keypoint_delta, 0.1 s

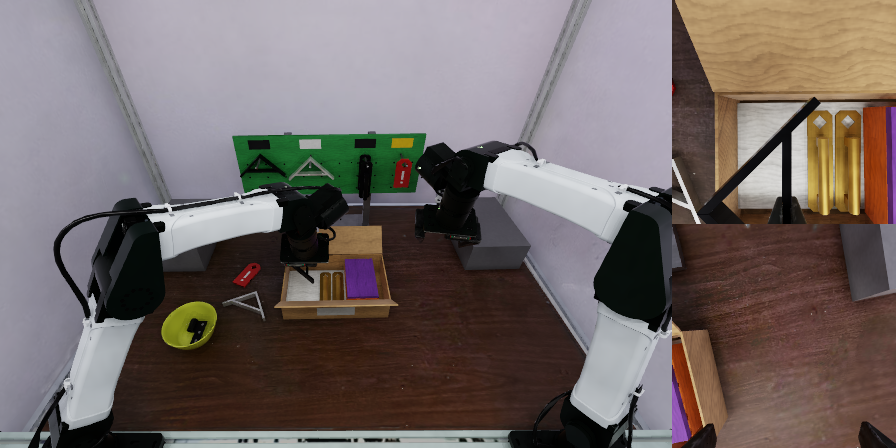R 237 478 526, 6 95 30, 99 -1 -17, 84. L -67 540 521, -1 91 42, 100 1 1, 5. Camera 664, 0 63 77, 100 0 0

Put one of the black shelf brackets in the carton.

R500500500504500499496500501 L500519500492501497501500497
